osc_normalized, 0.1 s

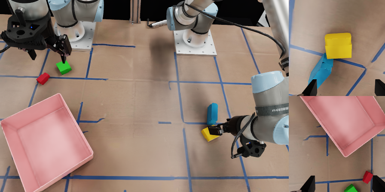R 475 -274 339, 6 -9 -99, -3 -100 9, 87. L 605 351 123, -39 -14 -91, 35 -94 0, 88. Camera 877 -5 825, -49 7 -87, 1 100 7

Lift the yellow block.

[0.000, 0.000, 0.000, 0.000, 0.000, 0.000, -1.00, 0.004, 0.008, -0.040, -0.007, 0.006, 0.008, -1.00]
